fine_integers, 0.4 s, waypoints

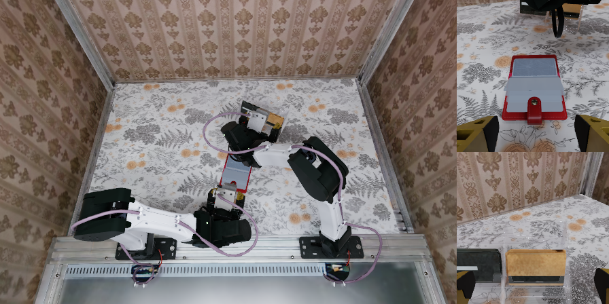R 422 -105 131, 84 -50 -20, -51 -86 2, 94. L 153 27 107, 89 -21 -40, -23 -97 -2, 59. Camera -166 -1 954, 49 3 -87, 0 -100 -3
42244,-10485,13106,21255,-5578,17183,9356,15277,2671,10736,25171,-3080,16529,5905

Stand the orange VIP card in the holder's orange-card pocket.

done
